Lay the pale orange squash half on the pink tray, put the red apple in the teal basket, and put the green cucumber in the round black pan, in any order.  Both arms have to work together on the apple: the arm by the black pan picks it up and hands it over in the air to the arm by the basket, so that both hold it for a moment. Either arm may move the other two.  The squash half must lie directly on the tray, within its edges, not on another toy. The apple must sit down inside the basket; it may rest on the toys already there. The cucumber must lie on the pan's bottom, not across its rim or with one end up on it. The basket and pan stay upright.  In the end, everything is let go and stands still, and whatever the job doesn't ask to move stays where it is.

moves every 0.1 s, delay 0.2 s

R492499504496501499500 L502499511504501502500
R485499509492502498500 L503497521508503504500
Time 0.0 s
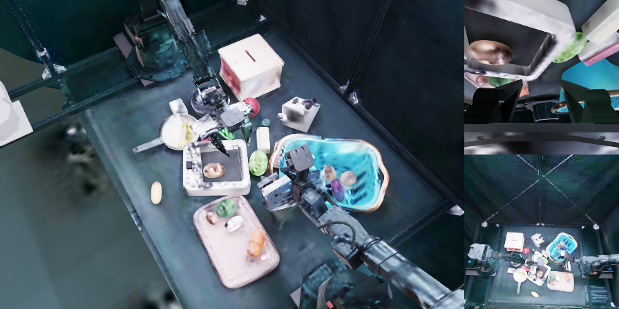C560 R524705353453547575412485454055 L505722377539576447586491550055

R469493517487503497500 L508492538513503508500
R456488523483505497500 L510484549515504510500
R443487527479505493500 L513478560519505513500
R435488528475506492500 L514477567522506514500
R428498519473506492500 L515476571523507514500
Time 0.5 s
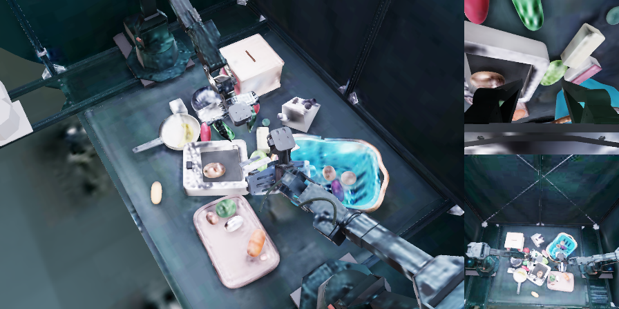C560 R516706357458561567410480462055 L506724390528587460590490542055

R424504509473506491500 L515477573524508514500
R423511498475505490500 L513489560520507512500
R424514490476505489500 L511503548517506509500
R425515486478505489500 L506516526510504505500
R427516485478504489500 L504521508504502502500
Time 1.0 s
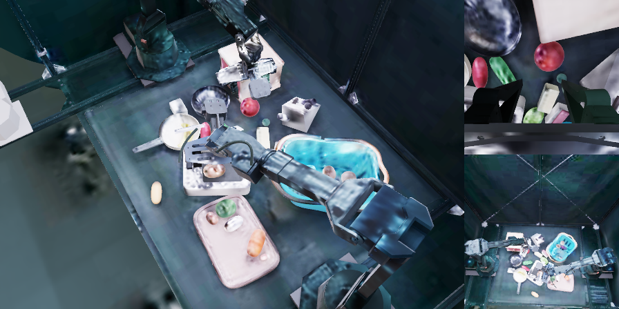C560 R484710364479591536403484482055 L512719424502600496595499530055

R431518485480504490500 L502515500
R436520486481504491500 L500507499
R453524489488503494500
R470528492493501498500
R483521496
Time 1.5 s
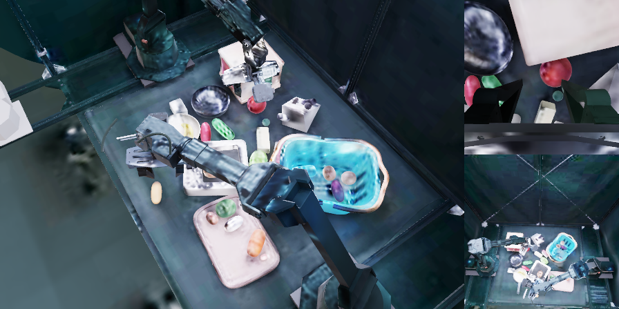C560 R456725359499600504400499492055 L514724429499600502596501528055

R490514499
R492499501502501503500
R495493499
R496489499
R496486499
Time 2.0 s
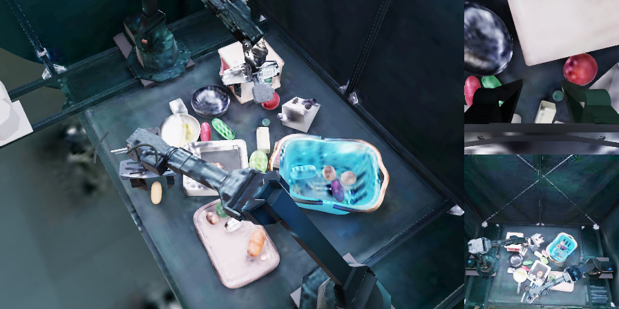C560 R451738358502600499400501493055 L514724429499600502596501528055

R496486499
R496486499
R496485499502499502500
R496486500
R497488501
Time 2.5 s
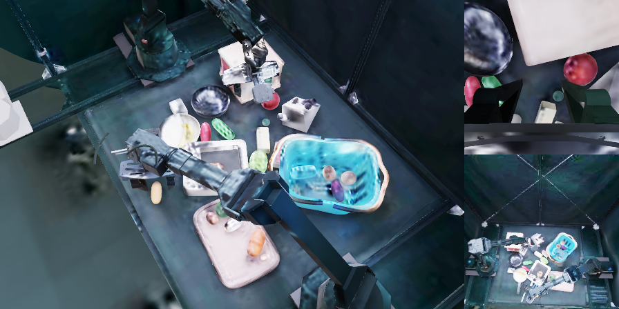C560 R451738358502600499400502494055 L514725429499600502596501528055

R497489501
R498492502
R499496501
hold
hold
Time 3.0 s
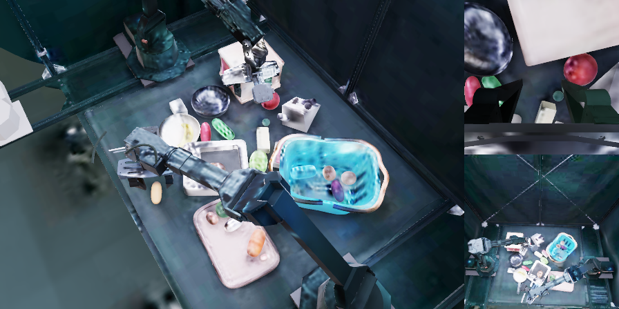C560 R450735357500600500400501493055 L514725429499600502596501528055

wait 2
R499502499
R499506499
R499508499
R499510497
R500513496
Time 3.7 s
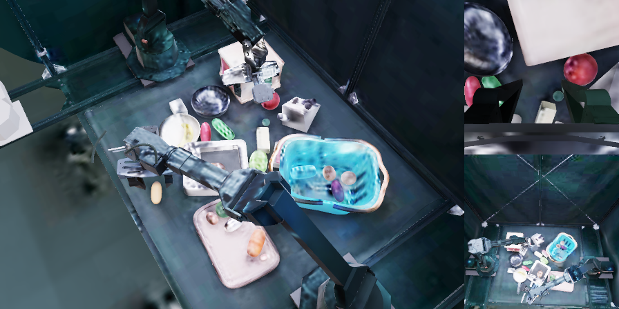C560 R450735358500600501400500493055 L514725429499600502596501528055

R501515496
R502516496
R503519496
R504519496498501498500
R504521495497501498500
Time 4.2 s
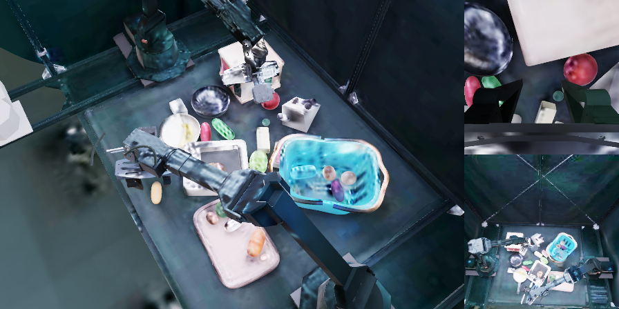C560 R448736357498600502400498492055 L514725429499600502596501528055

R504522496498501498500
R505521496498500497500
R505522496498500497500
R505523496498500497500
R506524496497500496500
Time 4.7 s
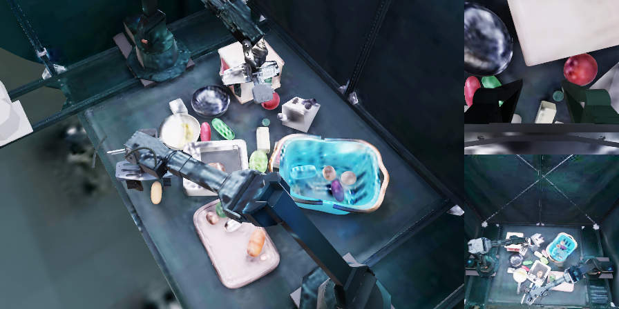C560 R448738357497600502400497493055 L514725429499600502596501528055

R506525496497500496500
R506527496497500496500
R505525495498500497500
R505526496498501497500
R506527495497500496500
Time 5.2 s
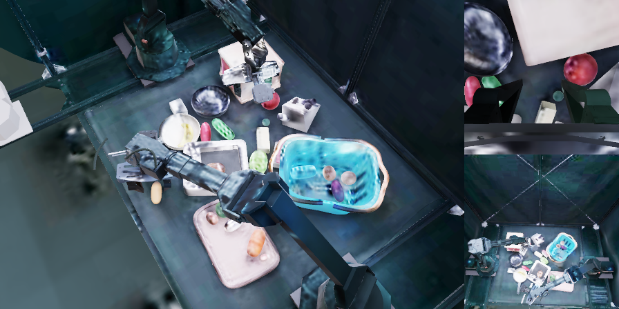C560 R448740357497600502400497493055 L514725429499600502596501528055

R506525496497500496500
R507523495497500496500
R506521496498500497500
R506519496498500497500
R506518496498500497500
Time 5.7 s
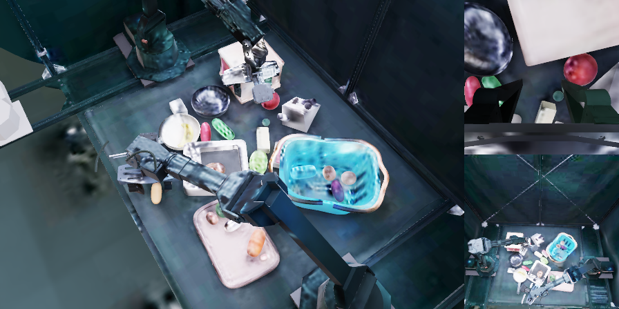C560 R448742357497600502400497493055 L514725429499600502596501528055

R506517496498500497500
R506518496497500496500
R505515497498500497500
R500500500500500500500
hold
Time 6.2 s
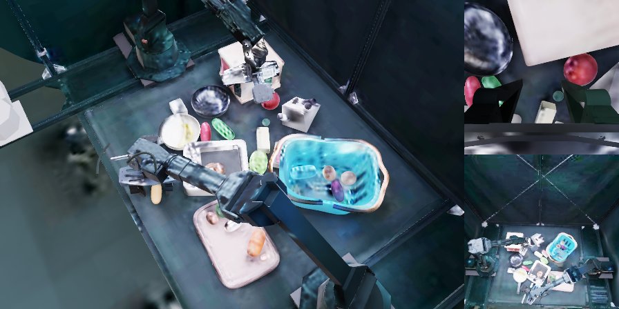C560 R448744357497600502400498493055 L514725429499600502596501528055

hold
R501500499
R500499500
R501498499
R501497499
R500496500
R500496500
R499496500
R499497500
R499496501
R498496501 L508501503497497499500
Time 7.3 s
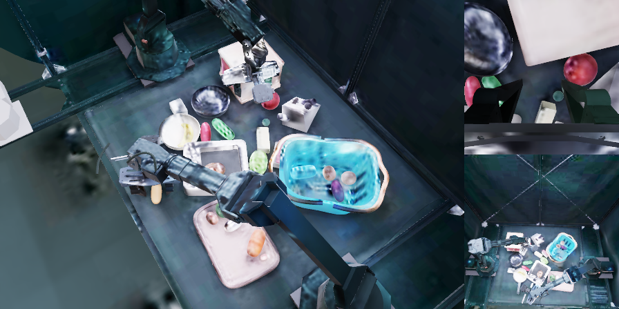C560 R449744357498600501400498493055 L514725429499600502596501528055

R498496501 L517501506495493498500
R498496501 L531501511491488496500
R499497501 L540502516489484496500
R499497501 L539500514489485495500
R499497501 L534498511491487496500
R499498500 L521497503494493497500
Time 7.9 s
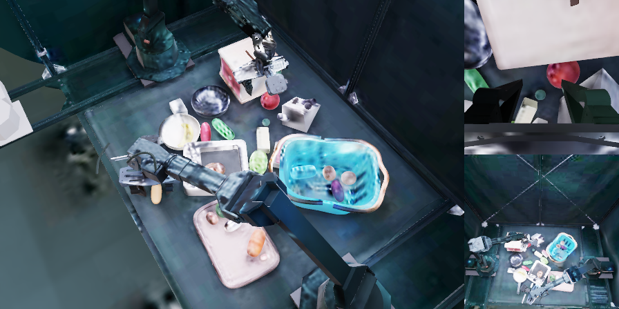C560 R449744357498600501400498493055 L523726433503600492591501541055

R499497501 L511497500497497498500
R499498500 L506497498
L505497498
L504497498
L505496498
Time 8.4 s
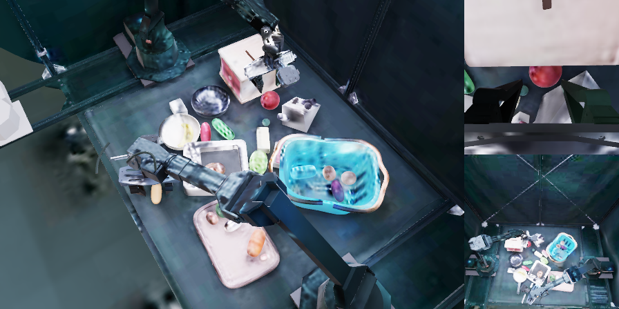C560 R448744357498600501400498493055 L529726435506599487588501548055

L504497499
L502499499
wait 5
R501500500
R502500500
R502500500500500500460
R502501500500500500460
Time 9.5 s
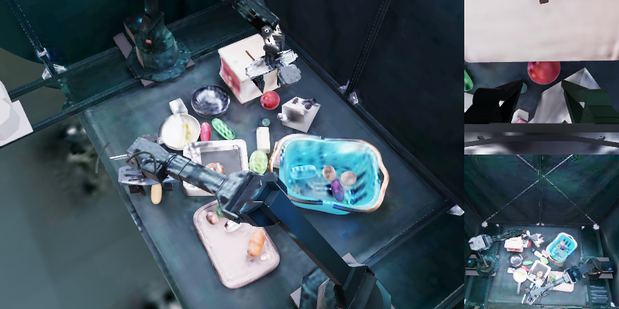C560 R448743357498600501400498493055 L529725434507599486588501548055

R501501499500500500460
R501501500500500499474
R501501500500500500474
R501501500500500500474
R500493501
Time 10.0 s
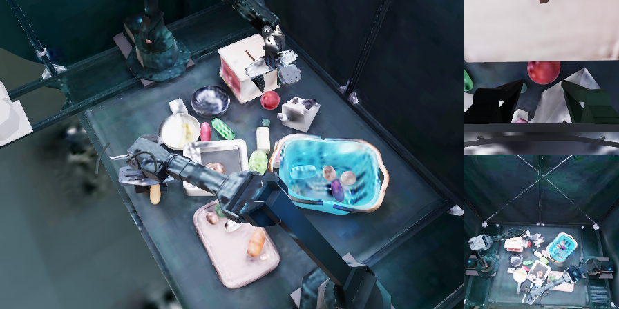C560 R449743357498600501400498493027 L530725434507599486588501548055

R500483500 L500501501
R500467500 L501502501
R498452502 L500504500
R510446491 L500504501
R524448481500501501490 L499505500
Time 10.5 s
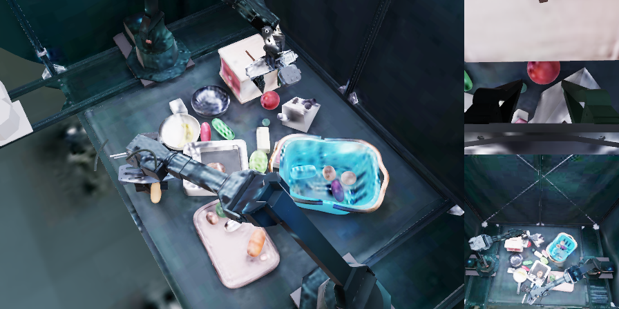C560 R450738356499600501400499493027 L530726434507599486587501548055

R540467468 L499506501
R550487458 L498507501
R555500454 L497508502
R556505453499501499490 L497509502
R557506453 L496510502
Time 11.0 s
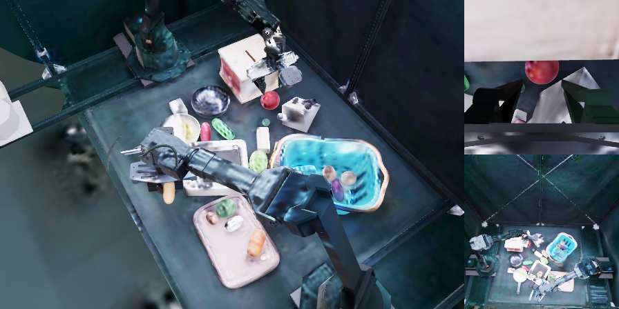C560 R464721345498600501400498493027 L531727434508599486587500549055

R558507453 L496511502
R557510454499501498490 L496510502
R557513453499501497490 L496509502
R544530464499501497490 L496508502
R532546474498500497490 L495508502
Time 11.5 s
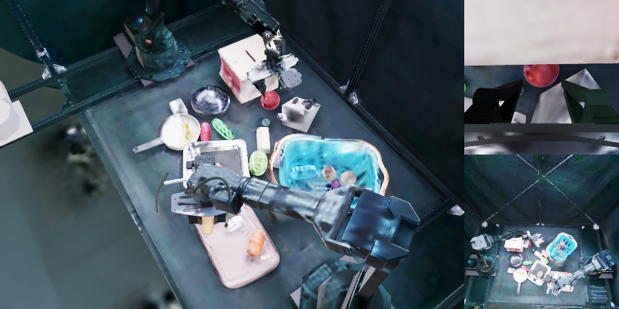C560 R489721325497600502400497495027 L531729434508599486587500549055

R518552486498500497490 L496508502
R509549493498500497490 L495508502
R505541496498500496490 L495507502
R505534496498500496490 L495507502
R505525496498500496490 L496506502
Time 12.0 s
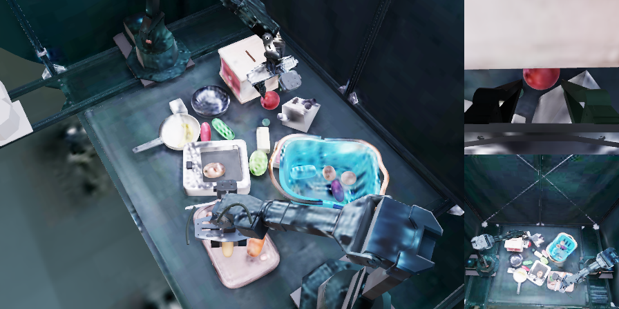C560 R498733317495600502400496495027 L531731434508599486587500549055

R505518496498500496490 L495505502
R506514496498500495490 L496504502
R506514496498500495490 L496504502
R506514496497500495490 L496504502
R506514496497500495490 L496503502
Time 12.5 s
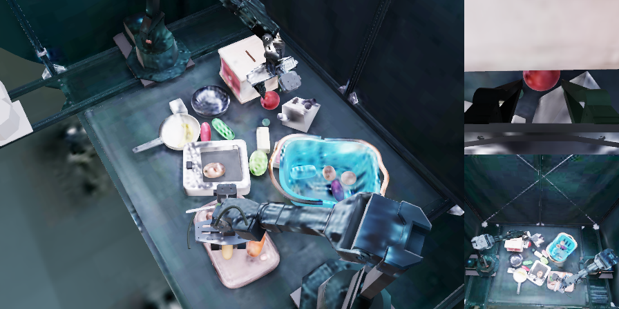C560 R498738317495600503400495495027 L531732434508599486587500549055

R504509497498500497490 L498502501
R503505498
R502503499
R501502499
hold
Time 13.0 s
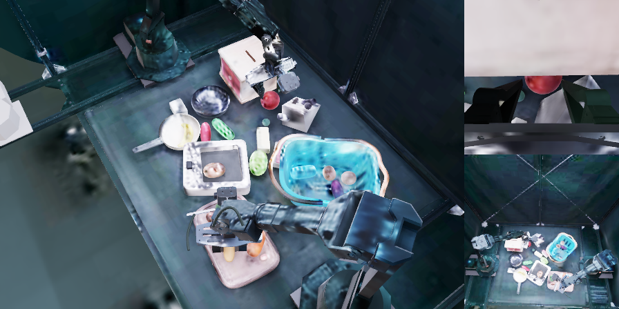C560 R499741317499600501400499495027 L530732434507599486587501548055

hold
R501500500500500500519 L499504500500502500500
R501501500500500500519 L500507501500505500500
R501500500500500500515 L500509500500506499500
L500510500501506499500
L500510499501506499500
L500509499501506499500
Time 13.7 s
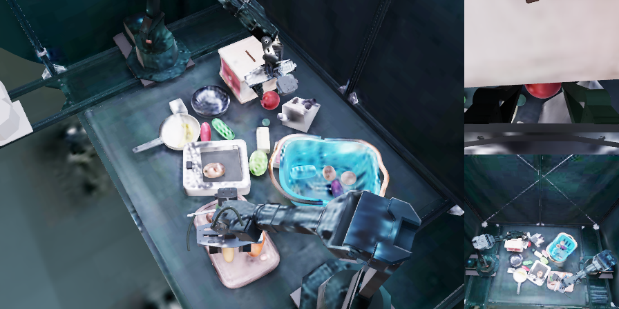C560 R499742316499600500400499495043 L530735434507599486590500543055

L500506499500504499500
L499503499
L498502499
L498502500
L498502499
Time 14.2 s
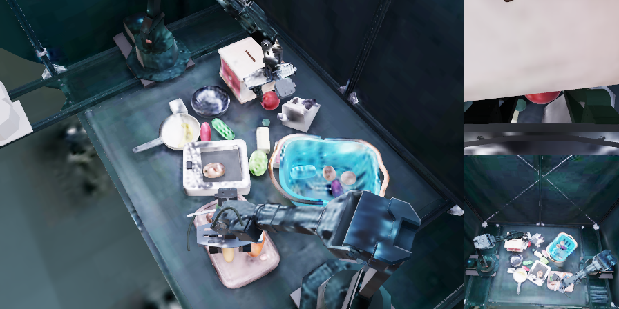C560 R500742316499600500400499495043 L530737434508599485593498538056

L498502500
L499501500
L498501500
L498501499500500501460
L498501500500500501460
L498501499500500501460
L498501499501501501460
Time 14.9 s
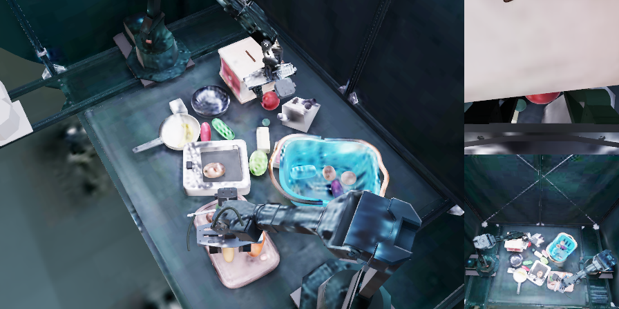C560 R499742316499600500400499495043 L530737434508599485593498538055

L498501499501501501460
R499492500 L499497500
R500483500 L499492500
R499467500500500500512 L500484499
R496455502500500501512 L502476499
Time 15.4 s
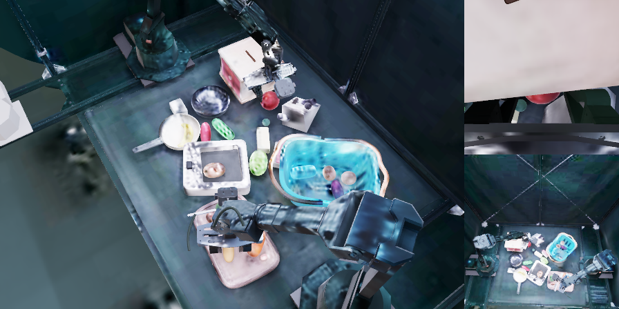C560 R500740316500600500400500495043 L530737435507599486593499538055

R497441505502501502507 L505464497
R500432507503502503500 L508454496498499495490
R510434521508508507500 L509448491496499493490
R519440534513513511500 L509445487495500492490
R530452548518519515500 L511445477493501487490
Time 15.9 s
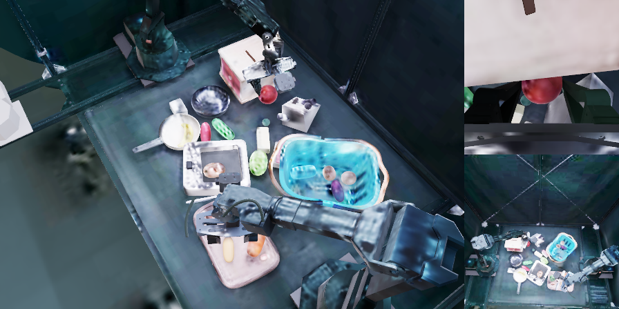C560 R501719317498600502400498496054 L528729435503599487593502538055

R535460553521521516500 L511448468490501484490
R539468554522521516500 L512452459488501480490
R540470554522521516500 L514454456486501479490
R541471555522521516500 L514455454486501478490
R541471555521521516500 L513456456486501478490
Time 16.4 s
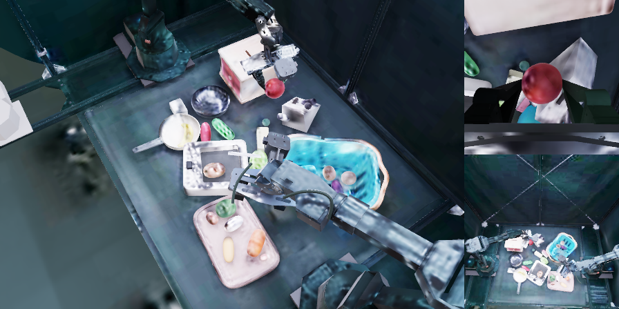C560 R515699336480592533406473519054 L531713425520595477592490538055

R541471555521521517500 L512456456486501478490
R541471555521521517500 L511456457486501479490
R541471555521521516500 L509460461487501481490
R540472556521521516500 L508461464488501481490
R530483554516516513500 L507464469489501483490
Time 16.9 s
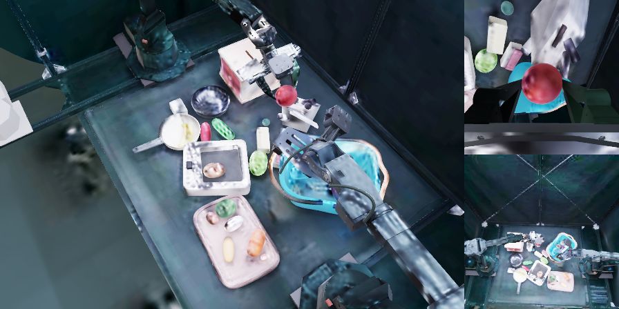C560 R531687357474572565423444531054 L536702409542583463588473540055

R520495552512512509500 L507466473490502485490
R508505542506507505500 L505471478492501488490
R501509533503503502500 L504474482493501490490
R499505522 L503479487495501493490
R500499514 L502482491496501495490
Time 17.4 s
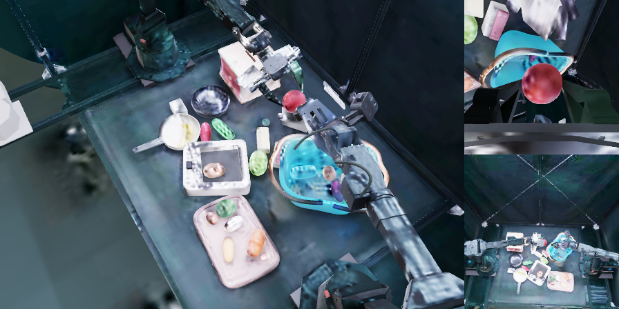C560 R542682378480550584442425532054 L539693397557567453581461544055

R501496510 L502484494497500497490
R501497509 L501485495497500497490
R501496508 L501486495497500497490
R502496508 L501485494497501497490
R501497506 L501486495497501498490
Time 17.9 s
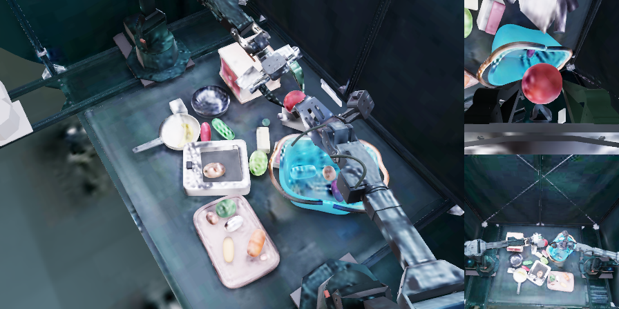C560 R542683381480550584443424531054 L540692396559564451580460544055

R501499504 L501489497
R500499502 L500493499
L500495499
L500496500
L500498500
